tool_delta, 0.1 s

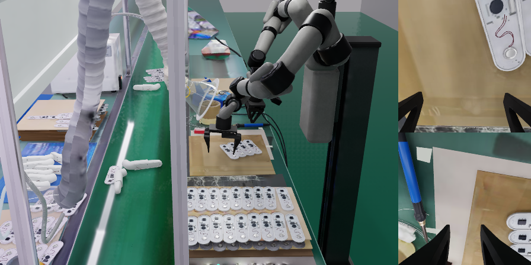R 219 750 1921, -9 99 14, 15 15 -98, 32. L 82 778 1666, -6 100 -5, 100 6 -6, 89. Camera 823, 0 39 92, 100 0 0

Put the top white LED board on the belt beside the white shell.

R500500500500500500501 L513525516494505483501
